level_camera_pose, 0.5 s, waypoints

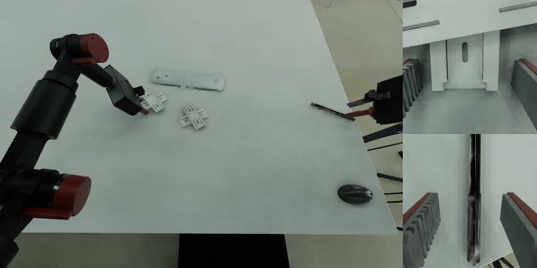R 529 509 292, -38 90 19, 44 -1 90, 39. L -231 546 334, 22 97 13, 51 0 -86, 57. Camera 561, 0 93 37, 100 0 0
R632627323462590519544499590039 L442637333522597513551500414057

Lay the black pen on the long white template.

R634637323462591519544500590039
